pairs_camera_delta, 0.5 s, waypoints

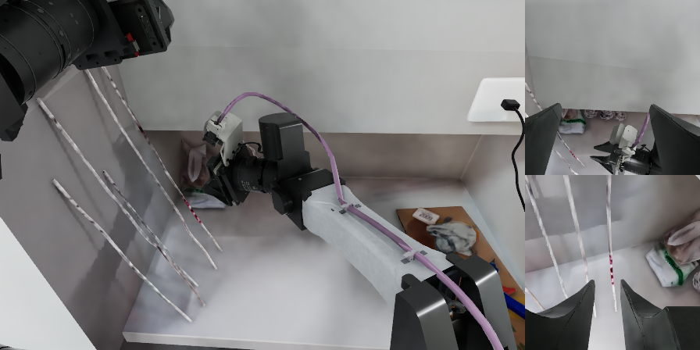R -101 16 658, -86 -8 50, 42 -67 61, 24. L -149 -173 383, 14 -69 71, 97 -6 -25, 87. Camera 720, 0 -76 -65

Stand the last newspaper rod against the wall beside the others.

R: position x=+0 y=+1 z=+3 rotation rx=-0.5 ry=+0.9 rz=-0.3 grip=+1 | L: position x=+0 y=+0 z=+1 rotation rx=-0.3 ry=-0.2 rz=-0.2
